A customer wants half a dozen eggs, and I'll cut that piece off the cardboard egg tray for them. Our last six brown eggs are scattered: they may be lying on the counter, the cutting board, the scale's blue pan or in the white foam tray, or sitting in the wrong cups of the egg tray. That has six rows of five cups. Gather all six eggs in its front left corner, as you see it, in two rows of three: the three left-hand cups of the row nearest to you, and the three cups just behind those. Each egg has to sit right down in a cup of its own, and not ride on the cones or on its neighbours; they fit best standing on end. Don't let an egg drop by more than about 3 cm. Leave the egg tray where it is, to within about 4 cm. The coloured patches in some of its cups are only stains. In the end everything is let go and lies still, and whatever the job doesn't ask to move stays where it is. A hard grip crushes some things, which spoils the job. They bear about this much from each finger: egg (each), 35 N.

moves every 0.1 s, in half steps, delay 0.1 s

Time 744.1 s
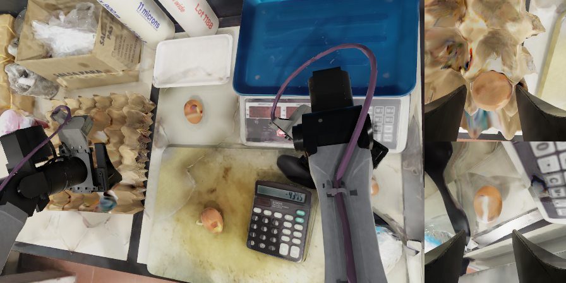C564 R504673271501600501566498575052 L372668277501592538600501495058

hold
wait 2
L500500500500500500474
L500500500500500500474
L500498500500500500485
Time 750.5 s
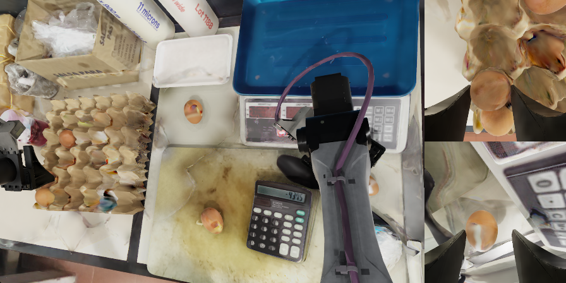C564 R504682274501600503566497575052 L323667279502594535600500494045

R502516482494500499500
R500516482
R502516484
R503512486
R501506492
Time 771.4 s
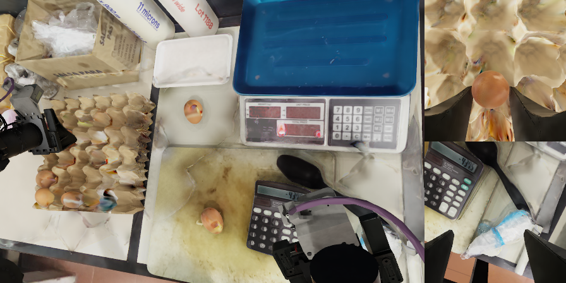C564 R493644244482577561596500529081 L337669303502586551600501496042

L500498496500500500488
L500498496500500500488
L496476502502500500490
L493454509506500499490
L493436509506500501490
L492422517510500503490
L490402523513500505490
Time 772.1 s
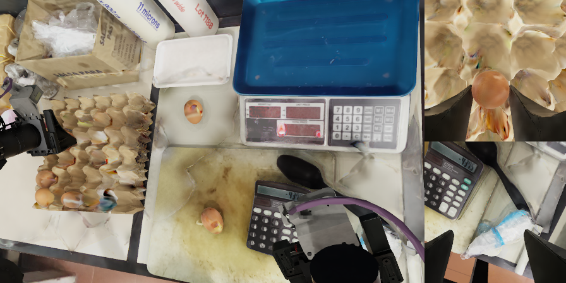C564 R493644244482577561596500529081 L338666302503588548600499496042

L490390521513500505490
L494388505515500505490
L501400488513500505490
L516420456510500503490
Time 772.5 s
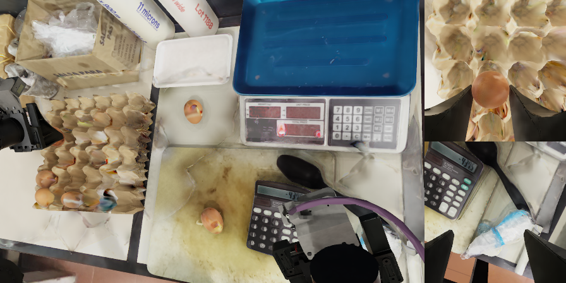C564 R493644244482577561596500529081 L338657301504588547600498496042

L525416443517500504490
L528422437517500506490
L526448433519500504490
L524474433520500502490
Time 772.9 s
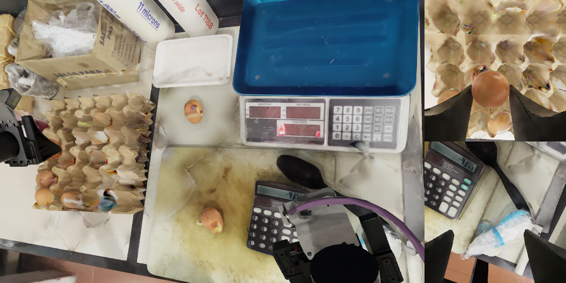C564 R493644244482577561596500529081 L343650291501586551600501496042

L522490434516500498490
L517484450516502498490
L515484468520504500490
L512486479522504500490
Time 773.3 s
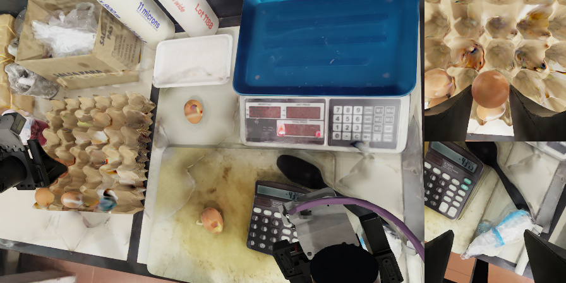C564 R493644244482577561596500529081 L346654281501584555600501497042

L510486479520504498490
L508486483518504498490
L507480489518504500490
L505478493516504500490
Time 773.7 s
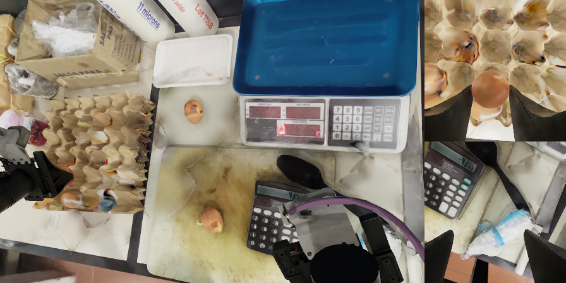C564 R493644244482577561596500529081 L348658277501581559600500497042

L504478498514504501490
L500480502514504501490
L498484504514504501490
L498480504512504501490
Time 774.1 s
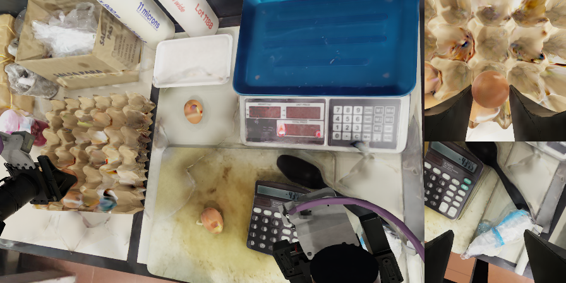C564 R493644244482577561596500529081 L348660277502579561600500497042

L498474502510504501490
L498468504512502501490
L499468506512502501490
L499468506510502501490
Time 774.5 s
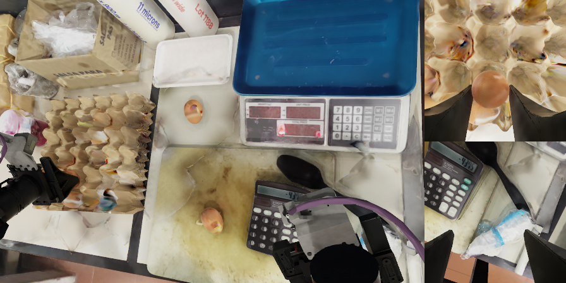C564 R493644244482577561596500529081 L349661276502579561600500497042

L497466506510502501490
L497470506510502501490
L497476506508502501490
L499484506
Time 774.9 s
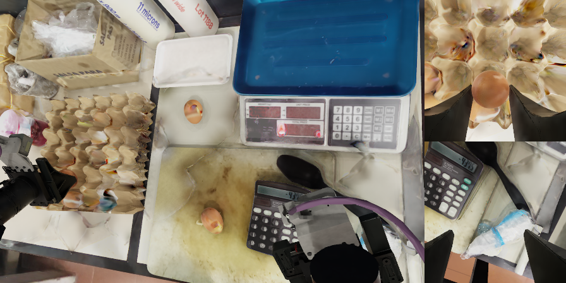C564 R493644244482577561596500529081 L349658276502577564600500496042

L499490506
L496492504
L496492504
L496494504
L496494504
L496494504
L496496504
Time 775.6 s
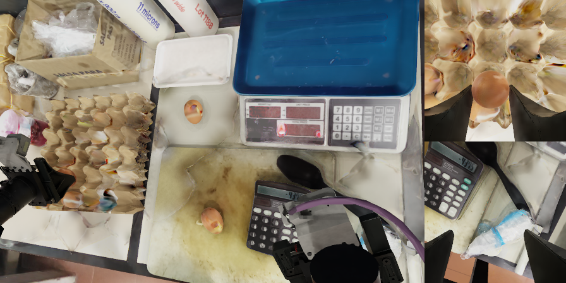C564 R493644244482577561596500529081 L349657277503577564600500496042

L498498502
hold
hold
L496516500
L492530501
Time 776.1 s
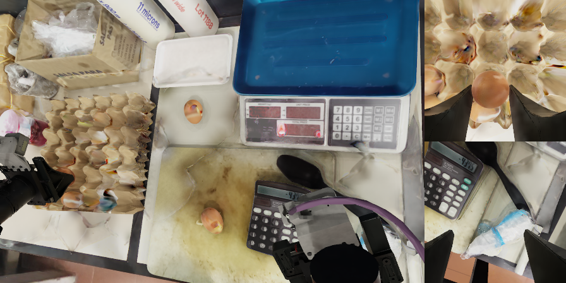C564 R493644244482577561596500529081 L348656278502575566600502496042

L493542495
L501550486491502495490
L510564481487502491490
L512568483487502491490
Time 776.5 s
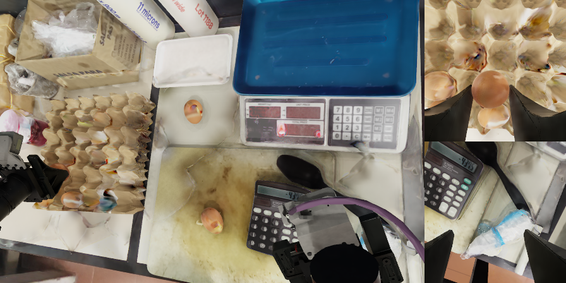C564 R493644244482577561596500529081 L345655280499572569600505496042

L514572481485502489490
L514576481485502489490
L514576481485502489490
L516574480485500489490
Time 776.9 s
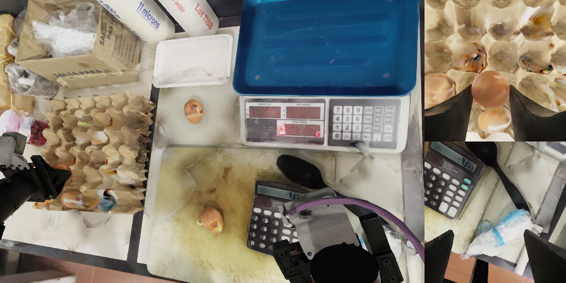C564 R493644244482577561596500529081 L345658280499572569600505495042

L516570478485500489490
L514564479487500489490
L516560478487500489490
L516556478485500489490
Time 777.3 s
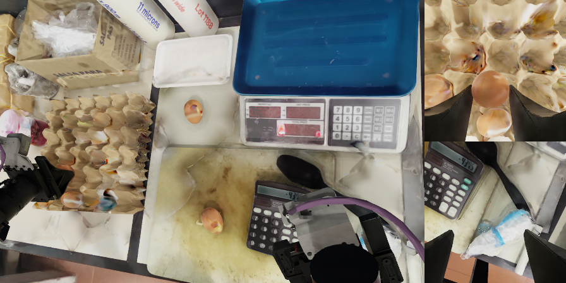C564 R493644244482577561596500529081 L345660280499572569600505495042

L516556478485500489490
L514554481485500491490
L514554481485500491490
L512546483487500491490
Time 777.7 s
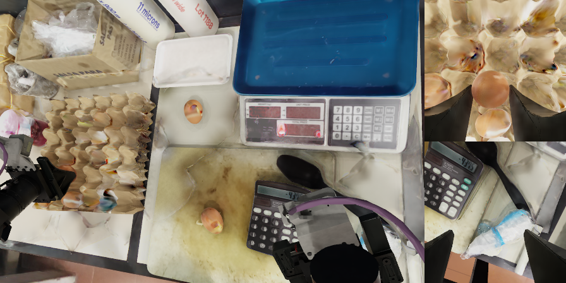C564 R493644244482577561596500529081 L346663279501574567600503495042

L509528489493500495490
L506510495
L504502498
hold
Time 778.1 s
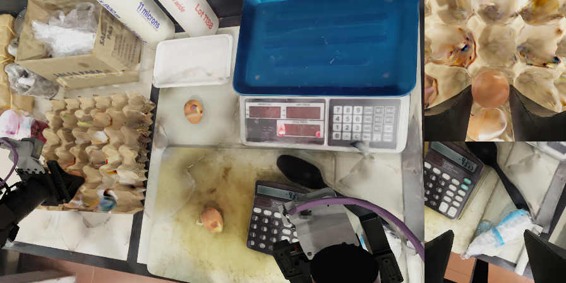C564 R493644244482577561596500529081 L347667277502576564600501495042

hold
L502498502500500500514
L502498502500500500507
L500498502
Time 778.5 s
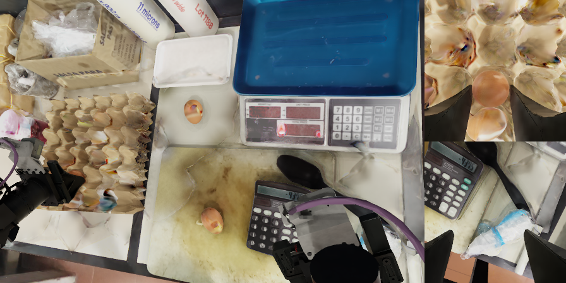C564 R493644244482577561596500529081 L347667277502576564600501495051

hold
hold
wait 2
L495472509504500500500
L491444515508500499500
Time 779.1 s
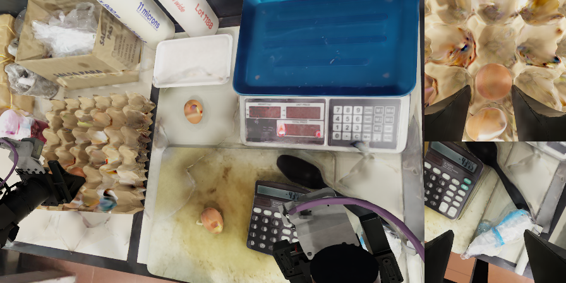C564 R493644244482577561596500529081 L347667277503577564600500495048

L490422519510500501500
L486410521511498505500
L505414510499490506500
L522418500487484507500
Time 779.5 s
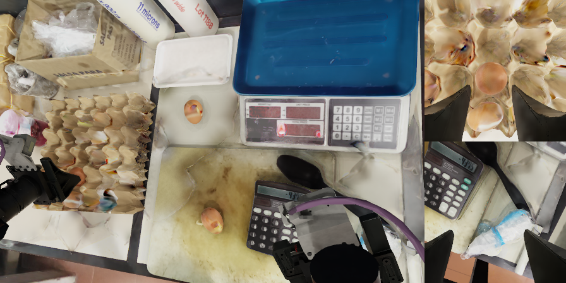C564 R493644244482577561596500529081 L348660277506579561600496496048

L542430494481480510500
L554440493481478512500
L547452489483476512500
L547460485483474512522
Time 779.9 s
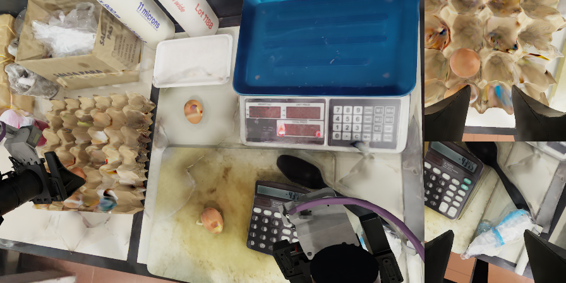C564 R493644244482577561596500529081 L360656274504588547600495501048

L551464485483474512522
L561466484483474510513
L534464495493478511500
L534470497493478509500
